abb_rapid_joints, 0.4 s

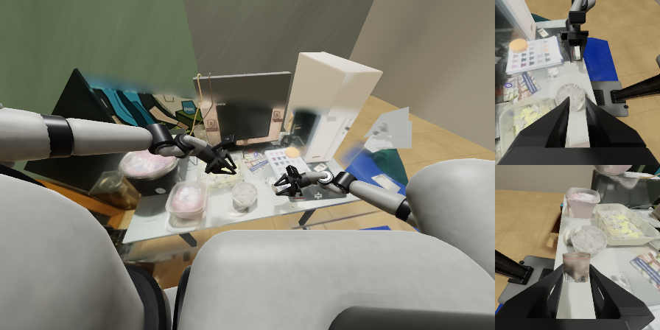R joints -10 61 -35 -110 18 -11 -59, 404 -71 112, -9 88 -47, 99 13 6, 41. L joints -79 66 -94 -105 44 -6 -47, 404 111 239, -2 -72 -69, -100 2 1, 25. Torso joints 636. Base. Camera 62 58 620, 69 0 -72, 0 -100 0
T_ROB_R: MoveAbsJ [-10.0,60.7,-34.5,-110.5,18.5,-11.3,-58.8], vmax, fine, tool0;
T_ROB_R: g_MoveTo 41.2;
T_ROB_L: MoveAbsJ [-79.1,66.3,-93.8,-104.6,44.5,-6.0,-47.1], vmax, fine, tool0;
T_ROB_L: g_MoveTo 24.7;
Set_torso [635.6];
Set_base [0.0,0.0,0.0];

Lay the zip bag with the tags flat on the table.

T_ROB_R: MoveAbsJ [-15.1,59.2,-41.7,-116.6,3.1,5.3,-55.5], vmax, fine, tool0;
T_ROB_R: g_MoveTo 36.1;
T_ROB_L: MoveAbsJ [-79.5,66.3,-93.8,-104.6,44.5,-6.1,-47.3], vmax, fine, tool0;
T_ROB_L: g_MoveTo 24.6;
